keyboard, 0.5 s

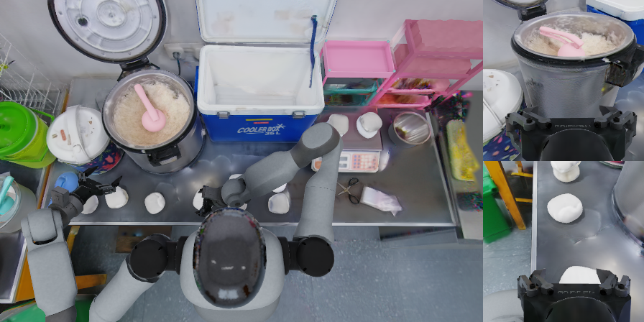R -179 1226 238, -57 82 6, 10 0 100, 84. L -483 1023 318, 29 57 76, 93 2 -37, 102. Camera 1308, 1 94 33, 100 -1 0

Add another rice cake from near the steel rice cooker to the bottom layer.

R> d49 r9 w17 k2 e9 l9 z17
